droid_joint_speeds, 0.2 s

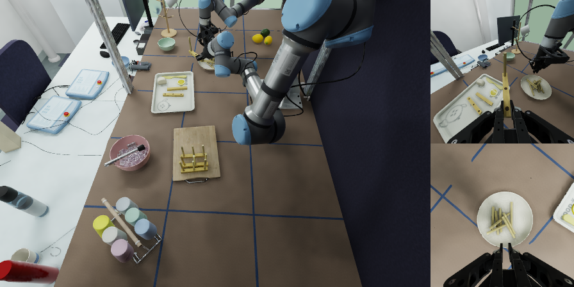R joints 48 -73 102 -86 121 -78, 491 -358 107, 0 0 -100, 77 64 0, 16. L joints -30 -127 -100 -129 -91 -27, 494 -23 248, 46 -57 -68, -77 -63 0, 18. Camera 357 1109 1015, 3 -57 -82, -100 -4 -1

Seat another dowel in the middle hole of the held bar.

[-0.05, 0.03, -0.01, 0.00, -0.02, 0.04, 0.82, 0.00, 0.00, 0.00, 0.00, 0.00, 0.00, 1.00]
